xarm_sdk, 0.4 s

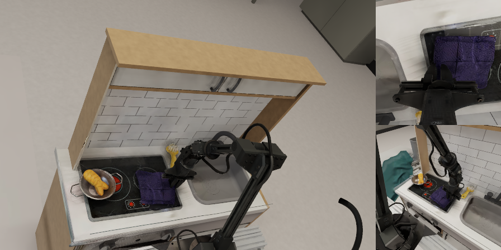R 257 -43 90, -1 1 -100, 14 99 1, 9. Camera -203 498 912, 54 -54 -65, -34 -84 42
arm.set_servo_cartesian([256.9, -43.4, 89.9, 179.6, -0.6, 172.1])
arm.set_gripper_position(130)

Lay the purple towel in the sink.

arm.set_servo_cartesian([256.8, -48.4, 106.2, 179.7, -0.1, 172.7])
arm.set_gripper_position(0)
